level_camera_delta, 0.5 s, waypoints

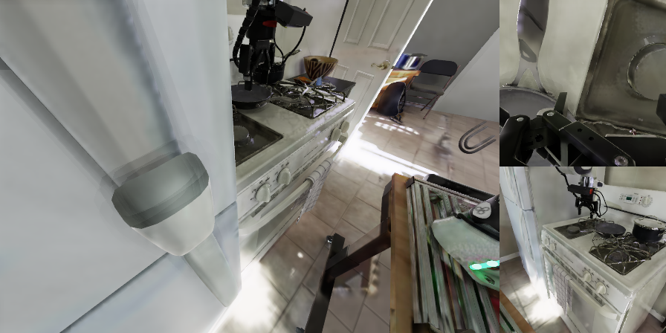R 24 158 510, -2 100 -3, -54 -4 -84, 88. Camera 276, 2 70 72, 100 -2 0

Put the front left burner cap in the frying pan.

R411552447503491497500
